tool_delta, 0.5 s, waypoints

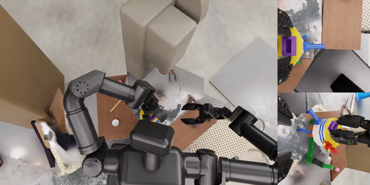R 273 1121 245, -81 57 11, 14 0 99, 54. L 93 1123 228, 17 96 -22, -77 -1 -64, 40. Camera 1302, 1 95 32, 100 -1 0

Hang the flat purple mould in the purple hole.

R500500500500500500501 L500500501500500500516
